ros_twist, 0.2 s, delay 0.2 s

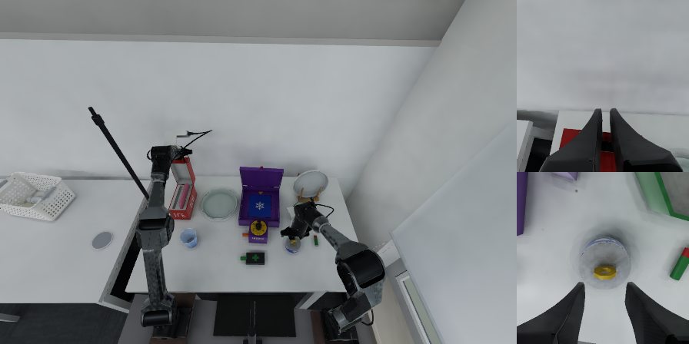R 282 -175 93, 0 0 -100, 24 -97 0, 36. L 609 358 272, 74 11 -66, 11 -99 -3, 6. Camera -96 -5 934, 66 -1 -75, 1 -100 2

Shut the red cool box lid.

right_twist: {linear: {x: 0.000, y: 0.000, z: 0.000}, angular: {x: 0.00, y: 0.00, z: 0.00}}
right_gripper: {position: 0.037}
left_twist: {linear: {x: -0.190, y: 0.002, z: -0.056}, angular: {x: -0.04, y: 0.39, z: 0.05}}
left_gripper: {position: 0.007}
